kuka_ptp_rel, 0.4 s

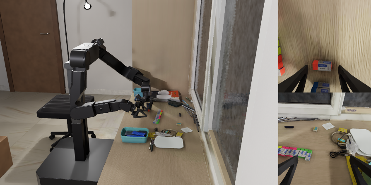R joints 4 6 -1 -106 -4 0 32, 446 -236 105, 94 -1 -34, 0 -100 3, 99. L joints 47 -18 -65 72 35 -48 -67, 438 27 20, 8 -18 -98, -99 12 -10, 57. Camera 545 -1772 813, -9 94 -34, 100 9 0

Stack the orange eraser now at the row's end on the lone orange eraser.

L: PTP_REL {A1 5.94, A2 2.13, A3 -0.27, A4 -9.03, A5 0.91, A6 -5.21, A7 3.15}
L: GRIP(57.4)
